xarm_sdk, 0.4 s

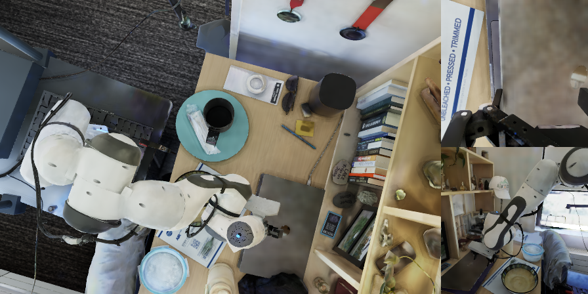R 659 -71 69, 29 2 -96, 96 4 29, 89. Camera 468 56 1367, -3 7 -100, 95 30 -1
arm.set_servo_cartesian([659.0, -70.9, 69.2, 163.2, -0.6, 92.7])
arm.set_gripper_position(850)

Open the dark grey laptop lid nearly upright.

arm.set_servo_cartesian([644.8, -71.0, 55.8, 160.0, 0.2, 92.0])
arm.set_gripper_position(846)
